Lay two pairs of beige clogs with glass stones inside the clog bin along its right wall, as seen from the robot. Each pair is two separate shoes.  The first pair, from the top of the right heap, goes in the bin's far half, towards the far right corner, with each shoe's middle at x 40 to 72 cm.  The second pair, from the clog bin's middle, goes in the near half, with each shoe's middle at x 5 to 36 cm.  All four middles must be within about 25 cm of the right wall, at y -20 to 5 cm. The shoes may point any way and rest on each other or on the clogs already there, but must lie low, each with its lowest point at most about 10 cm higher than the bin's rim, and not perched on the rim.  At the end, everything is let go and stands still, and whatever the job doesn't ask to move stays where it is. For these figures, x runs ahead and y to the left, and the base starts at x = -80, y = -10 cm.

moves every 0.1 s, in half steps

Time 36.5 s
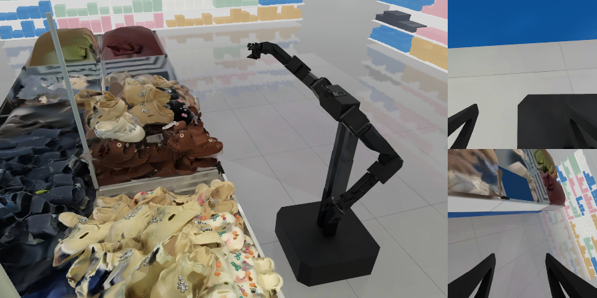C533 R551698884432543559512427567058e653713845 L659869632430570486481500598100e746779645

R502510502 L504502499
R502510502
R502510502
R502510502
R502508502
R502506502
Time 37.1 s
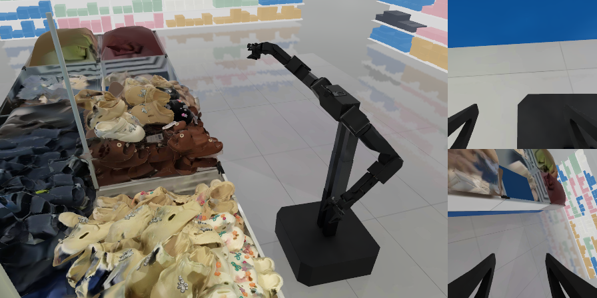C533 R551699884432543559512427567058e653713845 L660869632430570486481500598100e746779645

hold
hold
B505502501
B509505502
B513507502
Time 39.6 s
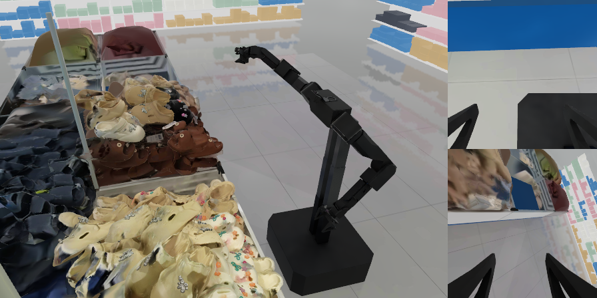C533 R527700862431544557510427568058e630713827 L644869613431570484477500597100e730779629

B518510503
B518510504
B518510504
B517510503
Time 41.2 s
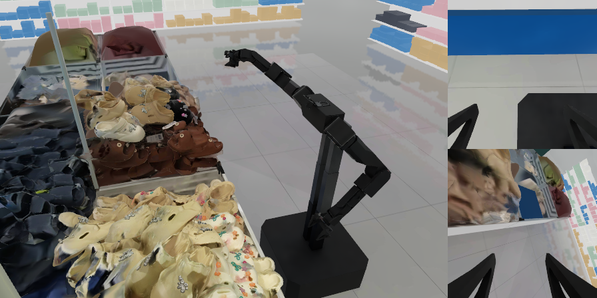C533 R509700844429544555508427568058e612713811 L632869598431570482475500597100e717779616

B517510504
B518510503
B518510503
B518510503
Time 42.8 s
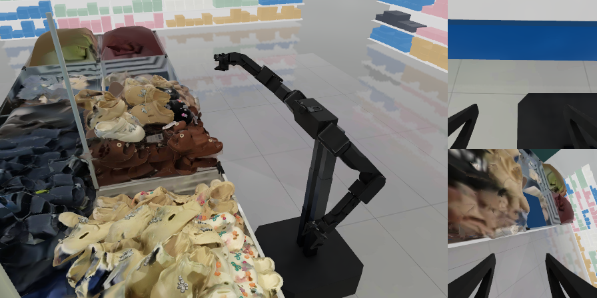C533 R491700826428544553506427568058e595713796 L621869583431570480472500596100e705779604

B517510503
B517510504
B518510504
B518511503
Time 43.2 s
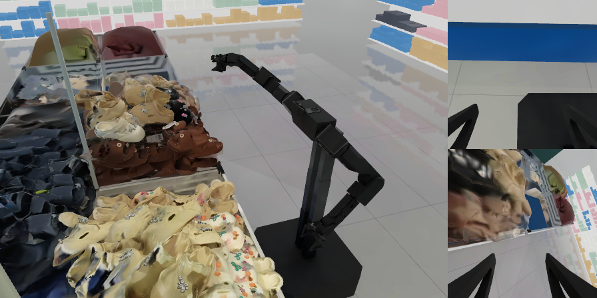C533 R486700820427544553506427568058e591713791 L618869579432570480471500596100e702779600

B518511503
B518511503
B518511504
B518510504
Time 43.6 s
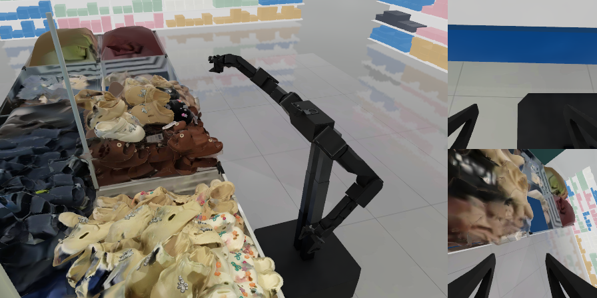C533 R482700815427544552505427568058e587713787 L615869575432570479471500596100e699779597

B517510504
B517510504
B517510503
B518510503
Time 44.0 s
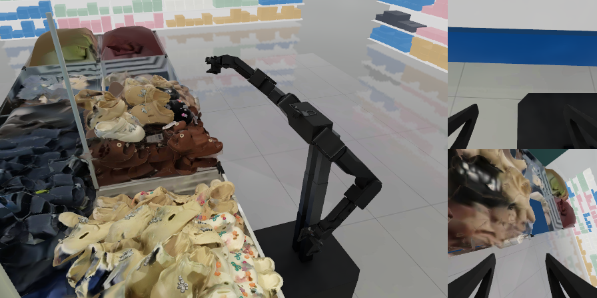C533 R477700811427544552505427568058e582713783 L612869571432570479470500595100e696779594

B518510503
B518511503
B518511504
B518511504
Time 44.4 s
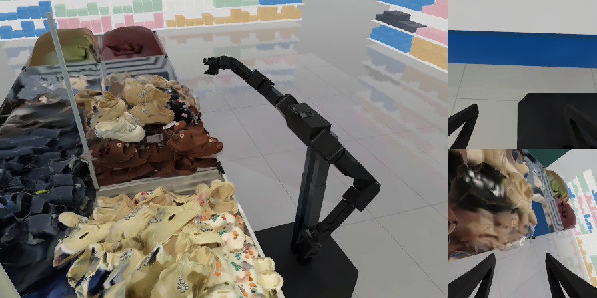C533 R473700806426544551504427568058e578713779 L610869567432570478469500595100e693779590

B518511504
B518510504
B517510503
B517510503
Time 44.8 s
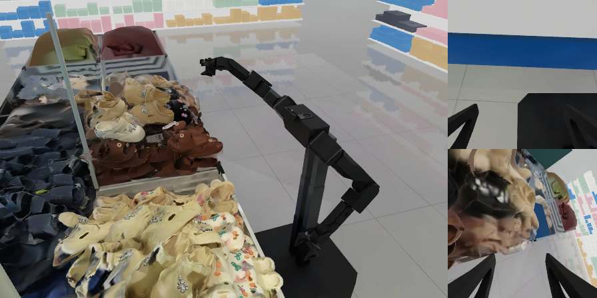C533 R469700801426544551504427568058e574713774 L607869563432570478469500595100e690779587

B517510503
B517510504
B518510504
B518511503
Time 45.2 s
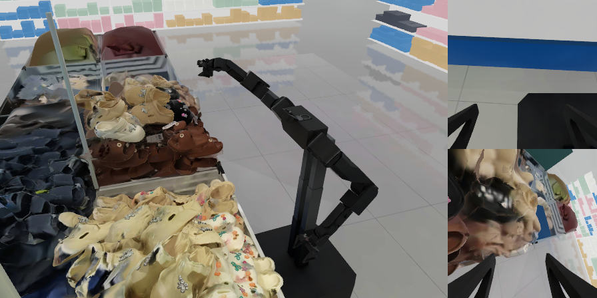C533 R465700796426544550503427568058e570713770 L604869559432570477468500595100e688779583

B518511503
B518511503
B518511504
B518510504
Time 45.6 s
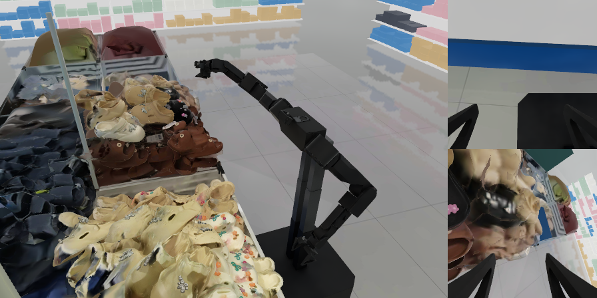C533 R461700792425544550503427568058e567713767 L602869556432570477468500595100e685779580

B518510504
B518510504
B518510503
B518510503
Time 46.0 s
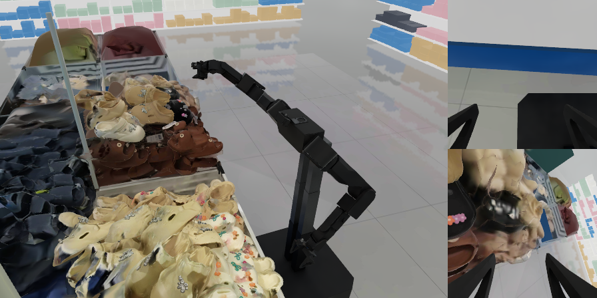C533 R456700786425544549502427568058e562713762 L599869551433570477467500594100e682779576

B517511503
B517511503
B517511504
B518510504
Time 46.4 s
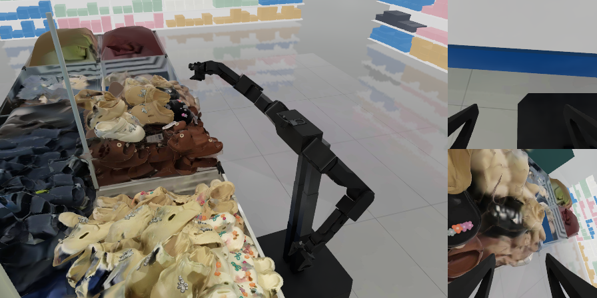C533 R452700781425544549502427568058e558713758 L596869547433570476466500594100e679779573

B518510503
B518510504
B518510504
B518510503
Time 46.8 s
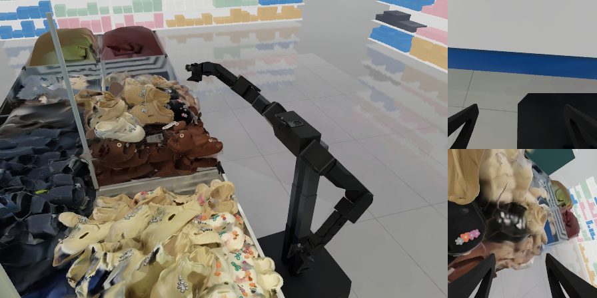C533 R448700776424544548501427568058e554713753 L594869543433570476465500594100e677779569

B518510503
B518510503
B517511504
B517511504
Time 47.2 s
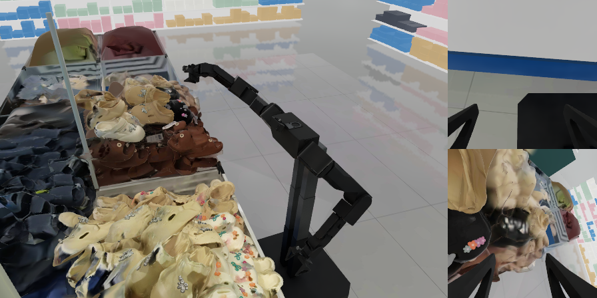C533 R444700772424544548501427568058e550713750 L591869540433570475465500594099e674779566

B517511504
B518510504
B518510503
B518510503
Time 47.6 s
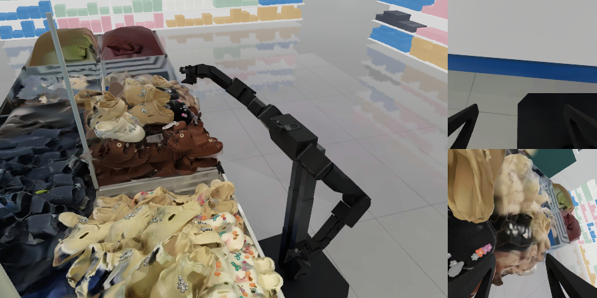C533 R440700766424544547500427568058e546713744 L589869535433570475464500593099e671779562

B518510503
B518510503
B518510504
B518511504
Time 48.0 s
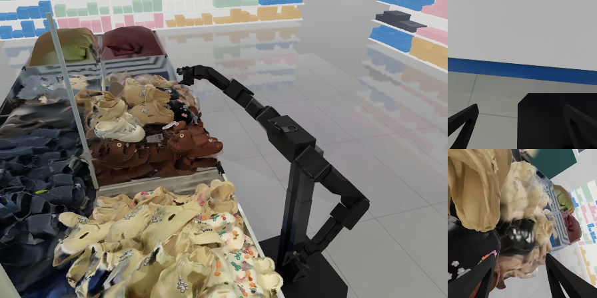C533 R435700761423544547500427568058e542713740 L586869531433570474464500593099e668779559

B517511503
B517511503
B517510504
B518510504
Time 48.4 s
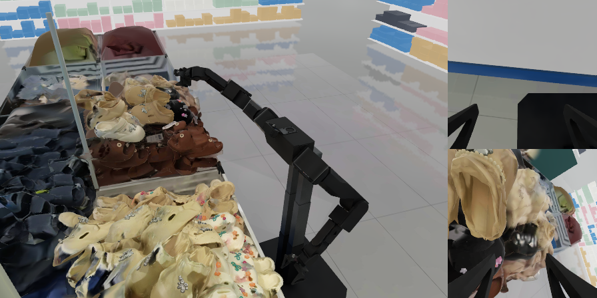C533 R432700756423544546500427568058e539713736 L584869527434570474463500593099e666779556

B518510504
B518510503
B518511503
B518511503
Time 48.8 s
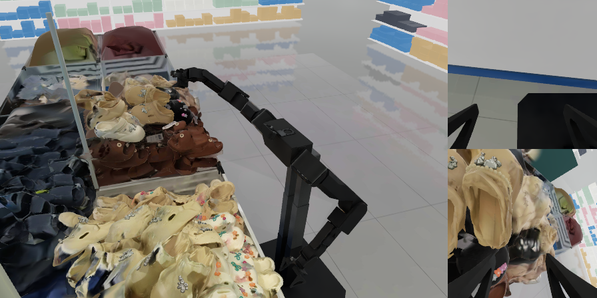C533 R428700750423544546499427568058e534713731 L581869523434570473462500593099e663779552

B518511503
B518510504
B518510504
B513507503
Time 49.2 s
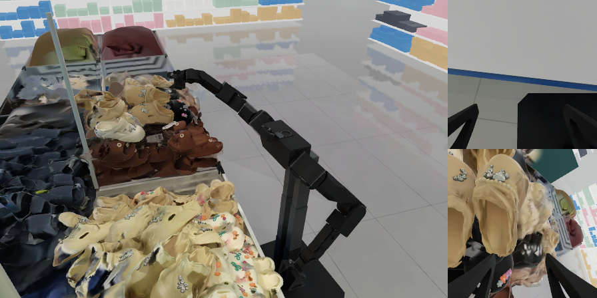C533 R424700745422544545499427568058e531713727 L579869518434570473462500592099e661779548

B509505502
B505503501
hold
hold
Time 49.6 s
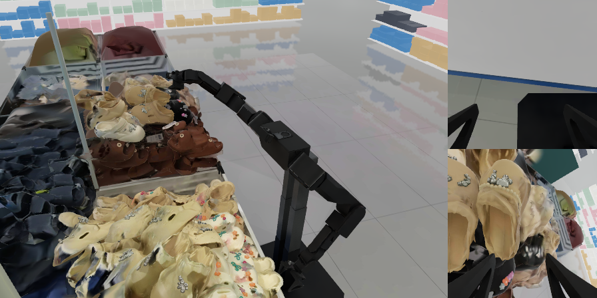C533 R422700743422544545499427568058e529713725 L578869517434570473461500592099e660779547

hold
R491508505
R482516507
R465538520
R450550526
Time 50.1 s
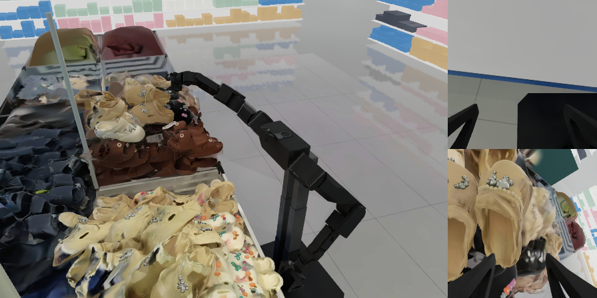C533 R417704745421543544499428569058e528711725 L578869517434570473461500592099e660779547

R444554530
R443554532
R449546533
R455538535500504496500
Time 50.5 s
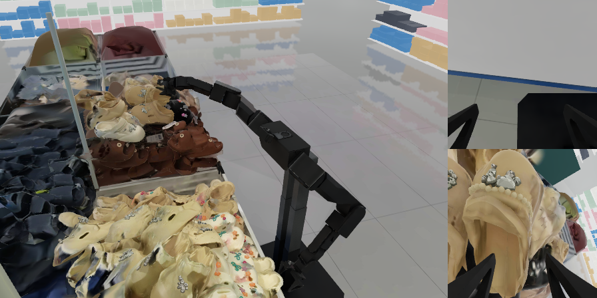C533 R406713750421543543498428569058e521704721 L578869517434570473461500592099e660779547

R461526531
R467524532502504496500
R474520526
R479516524502504496500
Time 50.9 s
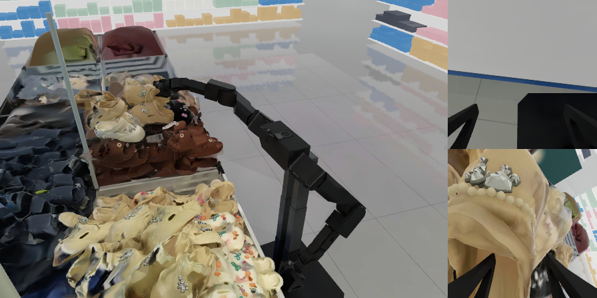C533 R399717754421544543498428569058e513698717 L578869517434570473461500592099e660779547

R487510516
R491506511e482502490
R494502504501502498460e491506496
R497498503500502500460
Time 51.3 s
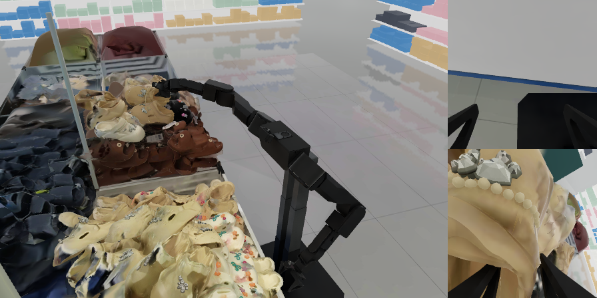C533 R398719757422544545499428569034e510698715 L578869517434570473461500592099e660779547

R496492498501500503460
R496496494502498501476
R495498491500498500479
R496498494500498500479
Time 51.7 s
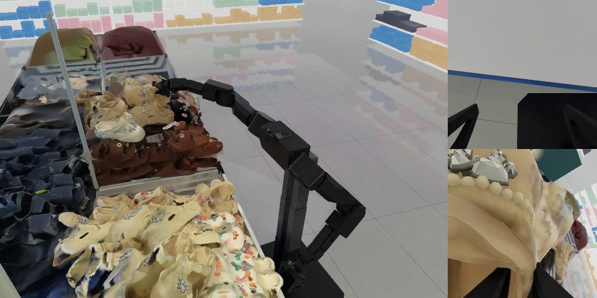C533 R398719757423544545499428569021e510698715 L578869517434570473461500592099e660779547

R496498494500498500480
R496488494
R498480495
R500458496
R501436494
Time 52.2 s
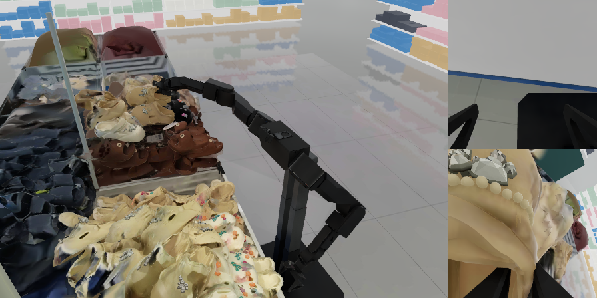C533 R399717757424546545496427569021e510697715 L578869517434570473461500592099e660779547

R500412496499500506490
R500396496499500508490
R500400496499500508490
R501412498499500508490
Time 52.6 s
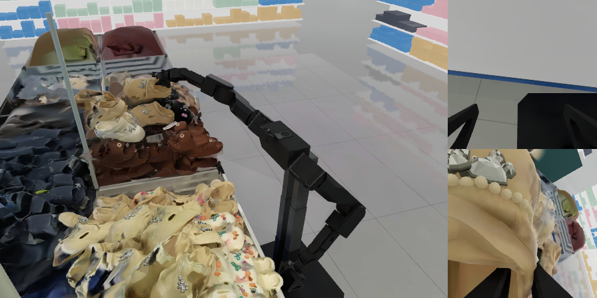C533 R400702757423546545496427568021e510693714 L578869517434570473461500592099e660779547

R503438499498500506490
R504452502498502506490
R502468501
R497476497
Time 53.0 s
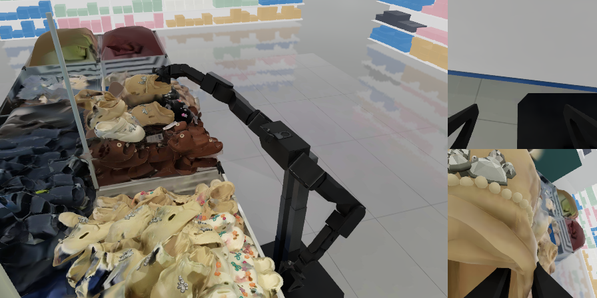C533 R401698758424546545497428569021e510690713 L578869517434570473461500592099e660779547

R496478494
R496478494
R496478494
R496478494
R496478494
R497478492
R497478492
R495482491
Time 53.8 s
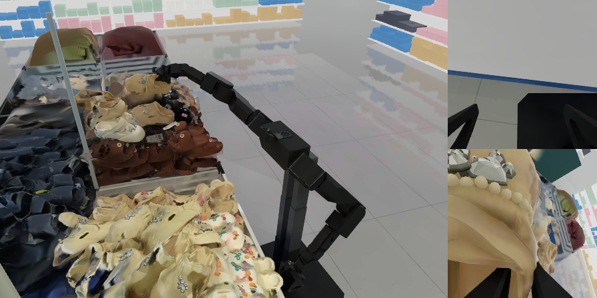C533 R401697758423546545498428569021e510690713 L578869517434570473461500592099e660779547

R496484494
R496484494
R498486495
R498488495
R498488495
R497488497
R498486495
R498488495
R498488495
R498488495
R498486495
R498486495
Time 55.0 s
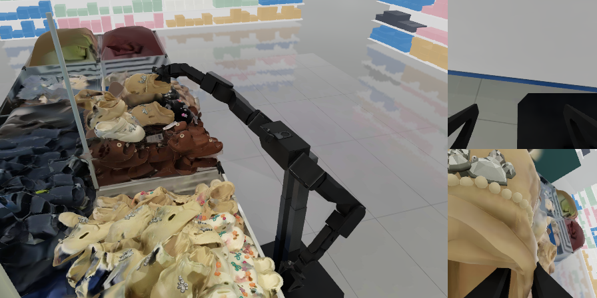C533 R401696758423545545498428569020e510690713 L578869517434570473461500592099e660779547

R498488495
R498490495
R498490495
R500490478
R502490464501496503490
R502492418500486504490
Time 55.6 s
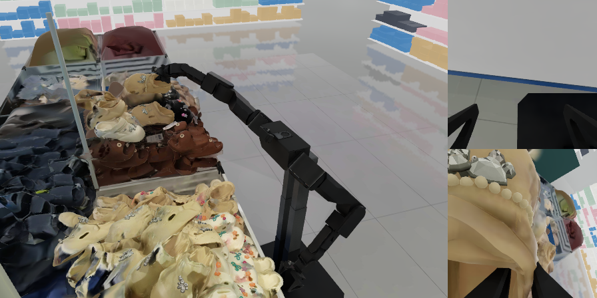C533 R401695755424545546498427568020e510691713 L578869517434570473461500592099e660779547

R512498396499488502490
R513500367499484502490
R511494346501482503490
R513494336503480503490
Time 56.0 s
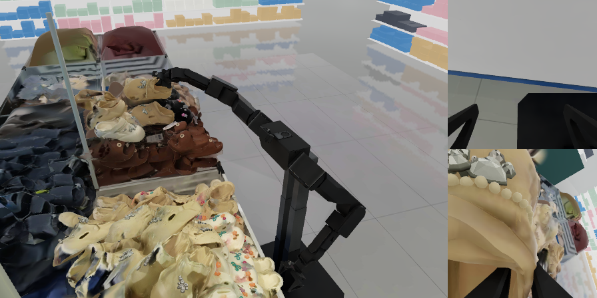C533 R405695732422546542496429570020e516697718 L578869517434570473461500592099e660779547

R513500336504480502490
R518510340504480500490
R520514350503482499490
R519514347502482496490
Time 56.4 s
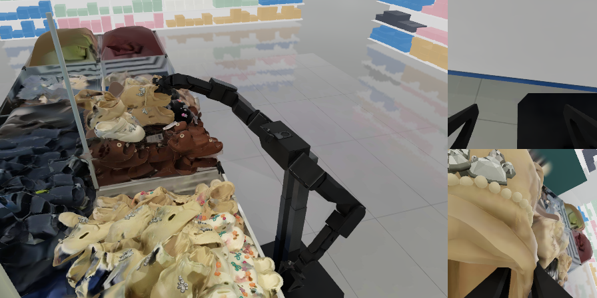C533 R408694707418545536492429570020e516698718 L578869517434570473461500592099e660779547

R519516347503484497490e468498482
R514522339505482498490e458494476
R513534336504478500490
R512556355503480499490
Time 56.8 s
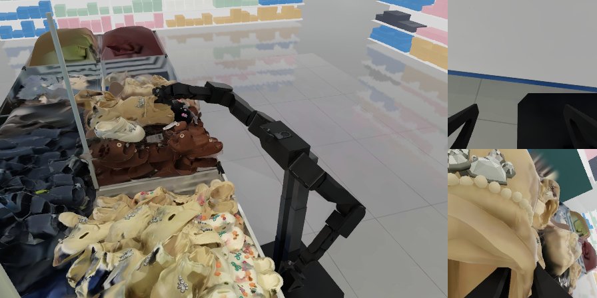C533 R410699676416545529486430570020e508696713 L578869517434570473461500592099e660779547

R509582367503482497490
R504614389505482493490
R500624404507482494490
R498634428505486493490
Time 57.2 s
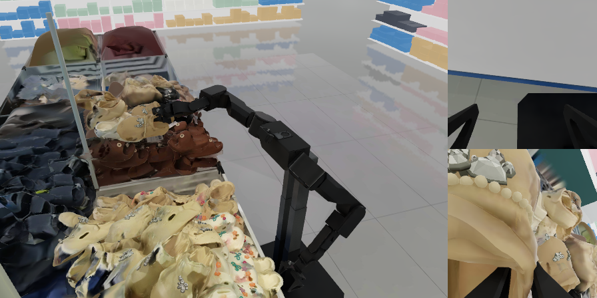C533 R409718657413545521480430568020e499697707 L578869517434570473461500592099e660779547

R494640437502486494490
R494644447505488493490e454544470
R495646456505490493490e453552467
R491638466500492496490
